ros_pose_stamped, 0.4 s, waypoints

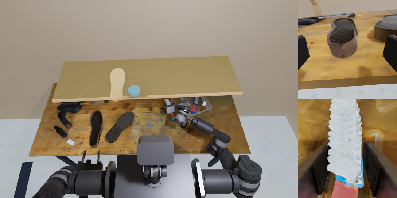R 578 -148 33, 56 18 -81, 31 -95 1, 32. L 225 380 46, 99 1 -13, 0 -100 -8, 81. Camera -117 23 1190, 55 -1 -83, -1 -100 0
right_pose: {position: {x: 0.5778, y: -0.1485, z: 0.0334}, orientation: {x: -0.939, y: -0.152, z: -0.306, w: 0.045}}
right_gripper: {position: 0.0321}
left_pose: {position: {x: 0.2250, y: 0.3796, z: 0.0459}, orientation: {x: -0.750, y: 0.025, z: -0.660, w: 0.028}}
left_gripper: {position: 0.0811}

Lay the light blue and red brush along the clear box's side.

right_pose: {position: {x: 0.6078, y: -0.1822, z: 0.0214}, orientation: {x: -0.947, y: -0.075, z: -0.311, w: 0.022}}
right_gripper: {position: 0.0000}
left_pose: {position: {x: 0.2249, y: 0.3795, z: 0.0458}, orientation: {x: -0.751, y: 0.025, z: -0.660, w: 0.028}}
left_gripper: {position: 0.0815}
